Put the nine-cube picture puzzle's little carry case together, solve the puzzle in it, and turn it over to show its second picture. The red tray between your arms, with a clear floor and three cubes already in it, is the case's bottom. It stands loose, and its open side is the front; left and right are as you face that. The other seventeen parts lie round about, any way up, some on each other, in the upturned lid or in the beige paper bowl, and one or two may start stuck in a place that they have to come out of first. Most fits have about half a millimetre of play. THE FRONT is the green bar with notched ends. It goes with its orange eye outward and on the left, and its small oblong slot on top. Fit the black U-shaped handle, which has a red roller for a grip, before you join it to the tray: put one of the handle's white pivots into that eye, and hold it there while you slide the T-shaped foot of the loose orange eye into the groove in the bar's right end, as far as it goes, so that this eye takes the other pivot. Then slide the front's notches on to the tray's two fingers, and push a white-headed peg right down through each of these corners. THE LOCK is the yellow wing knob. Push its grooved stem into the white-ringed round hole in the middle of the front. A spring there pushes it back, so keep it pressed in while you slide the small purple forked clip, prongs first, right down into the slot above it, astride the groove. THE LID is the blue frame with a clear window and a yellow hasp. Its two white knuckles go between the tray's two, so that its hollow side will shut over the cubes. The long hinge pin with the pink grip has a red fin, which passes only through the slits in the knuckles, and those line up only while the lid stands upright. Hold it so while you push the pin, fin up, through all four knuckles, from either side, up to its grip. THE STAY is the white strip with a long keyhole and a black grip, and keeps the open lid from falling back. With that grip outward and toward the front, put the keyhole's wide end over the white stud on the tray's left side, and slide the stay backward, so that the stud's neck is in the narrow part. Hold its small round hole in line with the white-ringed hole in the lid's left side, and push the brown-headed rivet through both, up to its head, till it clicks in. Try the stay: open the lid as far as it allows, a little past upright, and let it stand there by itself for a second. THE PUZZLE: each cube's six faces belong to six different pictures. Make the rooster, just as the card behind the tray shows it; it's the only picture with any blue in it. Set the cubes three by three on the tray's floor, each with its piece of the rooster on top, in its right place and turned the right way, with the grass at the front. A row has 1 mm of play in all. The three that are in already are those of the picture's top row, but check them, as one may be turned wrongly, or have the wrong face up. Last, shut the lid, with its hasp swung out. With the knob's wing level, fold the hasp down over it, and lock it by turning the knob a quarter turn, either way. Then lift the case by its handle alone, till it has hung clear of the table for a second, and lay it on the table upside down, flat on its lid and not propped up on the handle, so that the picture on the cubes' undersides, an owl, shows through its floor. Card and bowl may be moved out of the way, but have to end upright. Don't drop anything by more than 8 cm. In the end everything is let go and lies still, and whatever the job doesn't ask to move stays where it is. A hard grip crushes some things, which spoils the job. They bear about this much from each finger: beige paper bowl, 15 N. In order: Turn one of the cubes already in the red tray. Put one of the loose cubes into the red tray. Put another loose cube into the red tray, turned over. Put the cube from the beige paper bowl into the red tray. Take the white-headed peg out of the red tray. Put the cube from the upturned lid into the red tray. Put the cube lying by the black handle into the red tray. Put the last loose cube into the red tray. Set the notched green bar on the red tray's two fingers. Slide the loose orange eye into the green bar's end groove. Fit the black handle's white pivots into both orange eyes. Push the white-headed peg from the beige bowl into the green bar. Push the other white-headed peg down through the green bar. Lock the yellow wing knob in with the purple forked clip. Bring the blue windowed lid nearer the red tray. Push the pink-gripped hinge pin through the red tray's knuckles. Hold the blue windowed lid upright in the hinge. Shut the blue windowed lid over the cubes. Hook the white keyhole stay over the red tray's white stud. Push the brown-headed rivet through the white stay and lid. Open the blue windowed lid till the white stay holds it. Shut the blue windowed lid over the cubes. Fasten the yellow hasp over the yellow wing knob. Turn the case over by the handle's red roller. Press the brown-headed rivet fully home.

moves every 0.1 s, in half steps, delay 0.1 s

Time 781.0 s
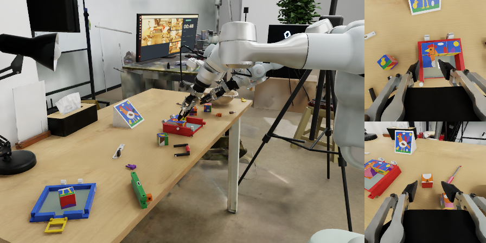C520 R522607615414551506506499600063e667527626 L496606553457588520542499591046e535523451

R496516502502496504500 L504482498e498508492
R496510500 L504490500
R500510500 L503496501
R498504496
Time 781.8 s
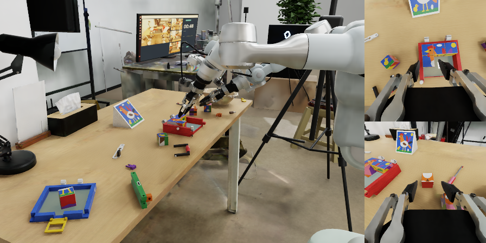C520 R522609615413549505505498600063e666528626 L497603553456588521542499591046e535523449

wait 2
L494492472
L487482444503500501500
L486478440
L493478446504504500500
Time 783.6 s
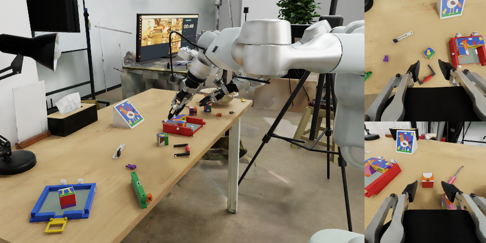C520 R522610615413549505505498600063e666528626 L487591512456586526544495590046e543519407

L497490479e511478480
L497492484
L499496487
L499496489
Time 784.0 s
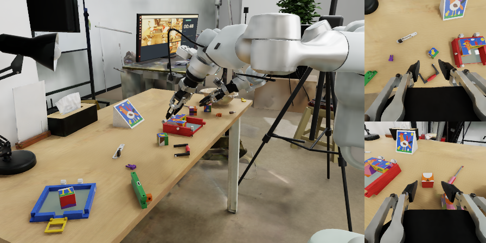C520 R522610615413549505505498600063e666528626 L486589509456586527544495590046e545517403

L499496487
L499494487e509480487
L498496492e508476490
L498496496
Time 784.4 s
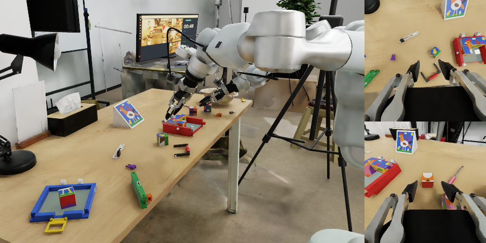C520 R522610615413549505505498600063e666528626 L486588507456586527545495589046e546516401

hold
hold
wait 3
R478512499
R454526497
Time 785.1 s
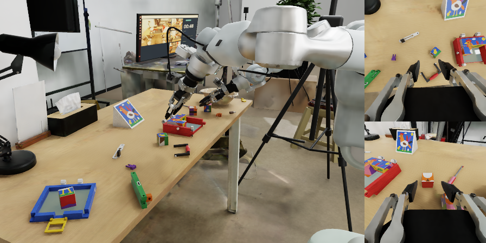C520 R520610615413549505505498600063e663528625 L486588506456586527544495589046e546514401

R454526497
R467518504
R483506506500500500464
R494500501500500500464
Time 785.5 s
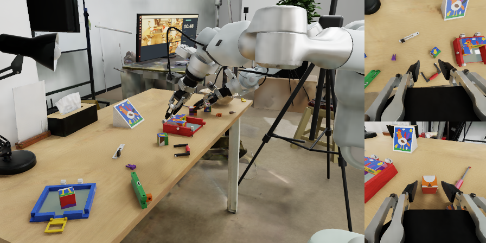C520 R514615615413550505504498600053e656530625 L486588506456586527544495589046e546514401

R498496501500500500474
R498496501500500500490
R500496500500500500490
R500496500498500501490
R499472498500500500490
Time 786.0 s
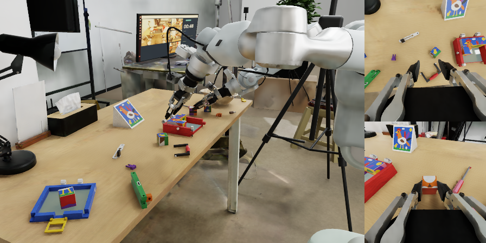C520 R513615615413550505504498600037e656530625 L486588506456586527544495589046e546514401

R500448500504498500490
R502452495518494496490
R509476491530490488490e507488501
R513496481531488486490e500492500
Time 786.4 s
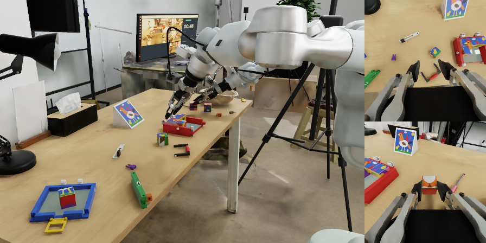C520 R515609614416554508500485599037e657527625 L486588506456586527544495589046e546514401

R512498483531488486490
R511502482530486484490
R511502480530486484490
R510502482530484484490
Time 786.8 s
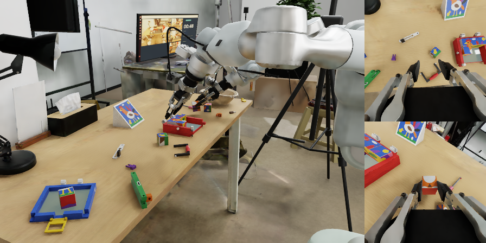C520 R517609612421560514488464592037e655524625 L486588506456586527544495589046e546514401

R511502480529484482490
R511502482529484482490
R511502482529482482490
R512504483528482480490
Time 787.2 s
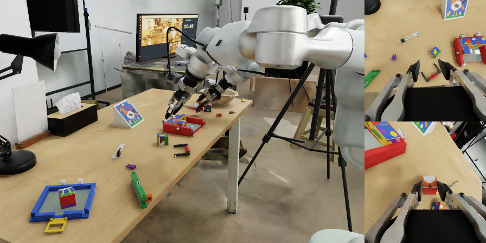C520 R520610609428567519472447580037e650519624 L486588506456586527544495589046e546514401

R511502482528482480490
R511502482527482481490
R512502483527482481490e453442480
R510504484526482479490e448430473
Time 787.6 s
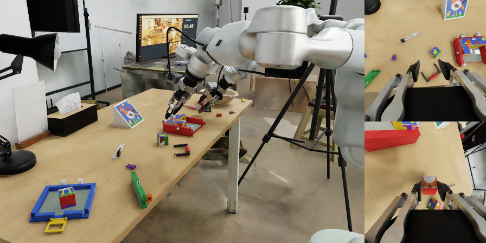C520 R523611606435572524455438564037e643512621 L486588506456586527544495589046e546514401

R511500486527480477490
R513502490525480478490
R511502491524480480490
R513502490525480478490e443426447
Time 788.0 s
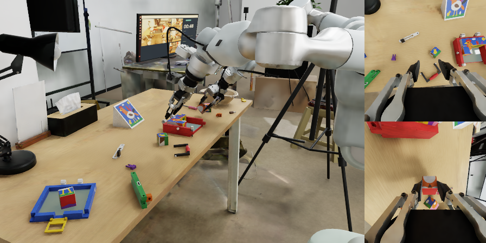C520 R525612603443577528436437545037e633500614 L486588506456586527544495589046e546514401

R514500491524480476490e439424440
R510498493524478476490
R512500497522478477490
R512500492520480477490
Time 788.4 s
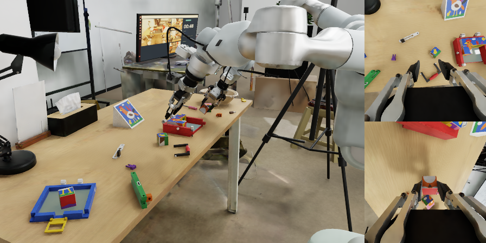C520 R528612601453582533420444523037e621487602 L486588506456586527544495589046e546514401

R510500493520480477490e442438412
R509500491520478476490e441438400
R510496498523478474490
R511498499519478474490
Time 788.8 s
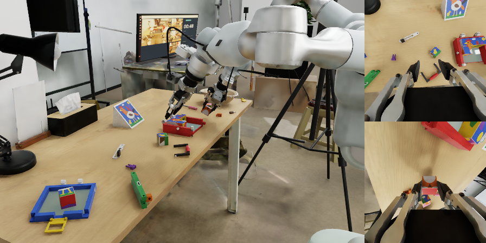C520 R531612598462585538409458503037e612478587 L486588506456586527544495589046e546514401

R509500491517478475490
R509498496517478475490
R508500490514476474490
R504498500509488485490e493506494
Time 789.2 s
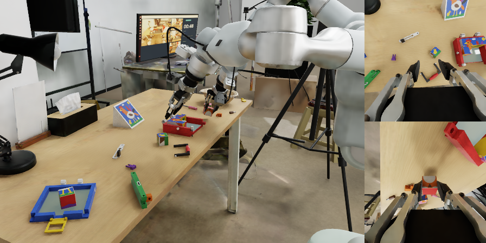C520 R533613596471587541404475485037e606475577 L486588506456586527544495589046e546514401

R503498501508490488490e498512510
R509504491507486481490
R505502487508486483490
R505500491508486483490e491514504
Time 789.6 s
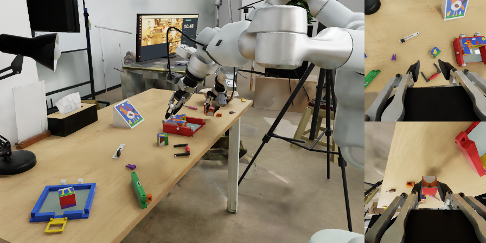C520 R534613594478587544404489473037e604476574 L486588506456586527544495589046e546514401

R509502496510482478490e493520514
R506506489505486482490
R498502492501494493490
Re502506508
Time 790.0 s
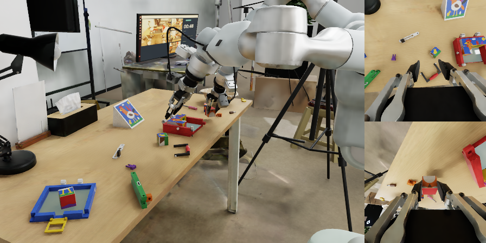C520 R535613593484587546407502464037e602478574 L486588506456586527544495589046e546514401

Re503506512
hold
hold
hold
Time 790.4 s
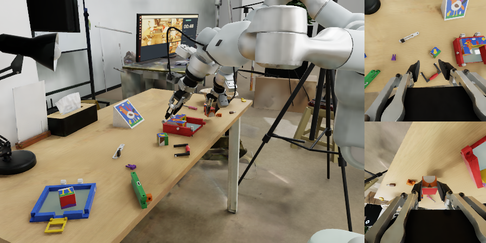C520 R535613593484587546407502464037e602479575 L486588506456586527544495589046e546514401

R501510502
R501520502
R503526501e499534536
R501524502e500540544
R502518495498502501515
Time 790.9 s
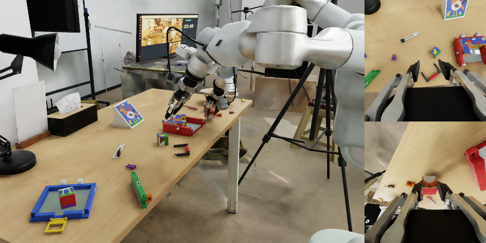C520 R535617594484587547407502464037e601482578 L486588506456586527544495589046e546514401

R500506496500500500515
R499500498500500500512
hold
hold
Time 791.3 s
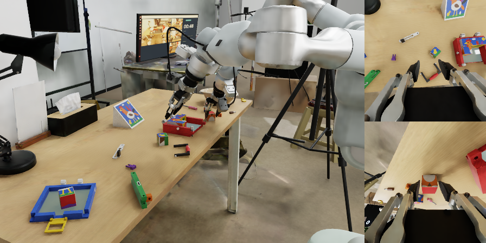C520 R535618593484587547407501465051e602484580 L486588506456586527544495589046e546514401

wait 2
R504478489497500499500
R508454479495500498500
R500458491482500495512e541490547
R496476506472500491512e546514571
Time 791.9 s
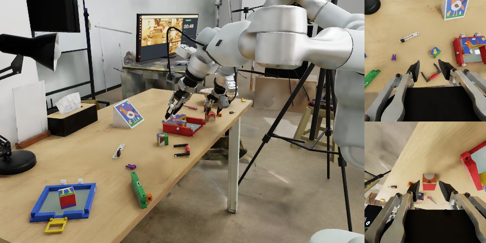C520 R536613591485589543407502464053e604482582 L486588506456586527544495589046e546514401

R491490524467504491509
R488492521467502491500
R488494526467502491500
R488494527469502490500
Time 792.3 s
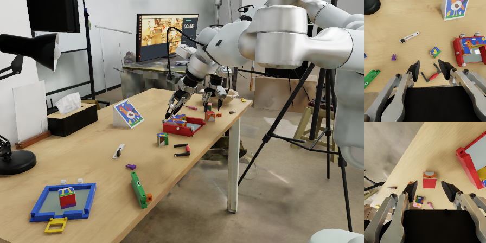C520 R536611594494598518407501463063e611487594 L486588506456586527544495589046e546514401

R488494527469502490500
R486492526467502491500e503552531
R488496521482504495500e503538521
R489498518485504496500
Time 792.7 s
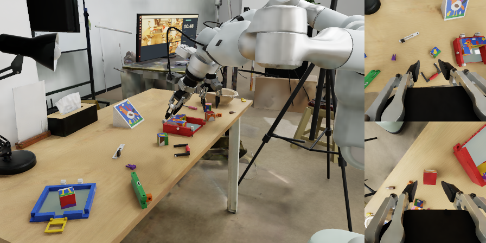C520 R534610599501600499407501464063e612495600 L486588506456586527544495589046e546514401

R493496508480500494500
R491496519480502496500
R491496519480502496500
R492498517481502493500
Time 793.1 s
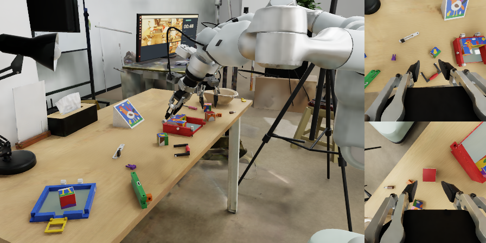C520 R533609600506598484407500463063e611502601 L486588506456586527544495589046e546514401

R490498518481502493500
R489498509486502498500
R492500510
Re493498494
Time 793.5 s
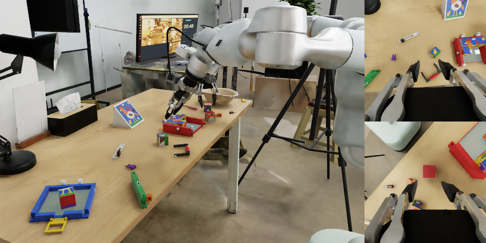C520 R532609603509596475406499465063e608508600 L486588506456586527544495589046e546514401

Re495496494
hold
hold
hold
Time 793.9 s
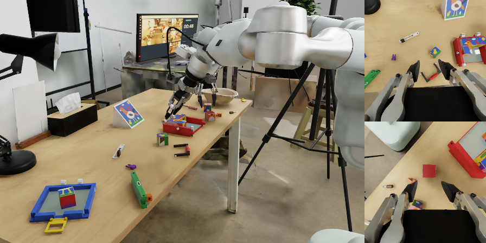C520 R532609602509596474406499465063e608508600 L486588506456586527544495589046e546514401

hold
hold
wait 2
R504528489
R507556481502502499500
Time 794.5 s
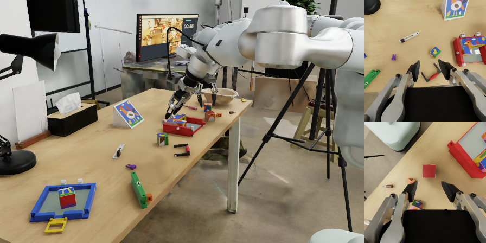C520 R531610602507596475406498465063e607509600 L486588506456586527544495589046e546514401

R516558482
R514544487
R506522493499500498463
R505510497499500498463
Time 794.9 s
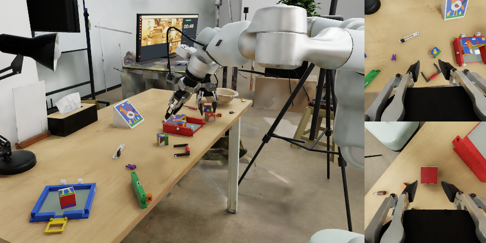C520 R533618599509596475406499465053e607510600 L486588506456586527544495589046e546514401

R502502499500500500474
R502502499500500500490
R503502501499502498490
R503502503499502498490
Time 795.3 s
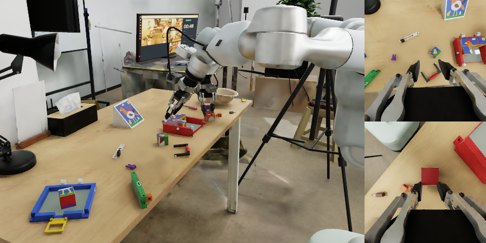C520 R533619599509596475406500466038e607510600 L486588506456586527544495589046e546514401

R500476500501500502490
R499452498
R487446491507494515490
R480456481512488525490
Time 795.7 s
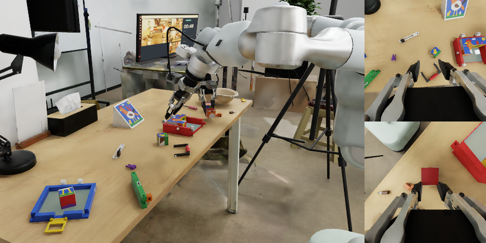C520 R532612599504597478407496465037e610505601 L486588506456586527544495589046e546514401

R486468469513484527490
R486476469513486527490
R488482468515486528490e547466520
R486484469517484527490e544474519
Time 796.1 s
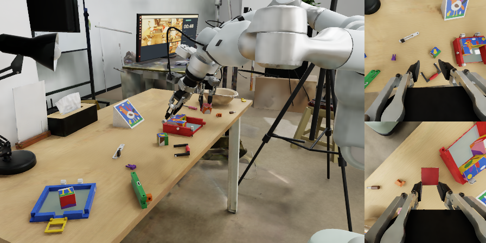C520 R527607596487598487412483455037e617495604 L486588506456586527544495589046e546514401

R484484461514484526490
R483484464516486526490
R485486467519486527490
R486490469521486526490
